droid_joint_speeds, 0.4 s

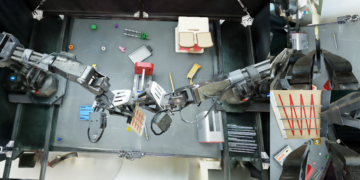R joints 21 -9 15 -28 32 -28, -125 -1 300, -6 81 -58, 42 55 73, 30. L joints -16 -4 -1 -16 54 82, -177 25 328, -42 -55 -73, -5 81 -58, 9. Camera -277 1 1035, 26 2 -97, 4 -100 -1

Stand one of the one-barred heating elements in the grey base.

[0.08, -0.17, 0.08, -0.02, 0.12, 0.03, 0.48, 0.00, 0.00, 0.00, 0.00, 0.00, 0.00, 1.00]
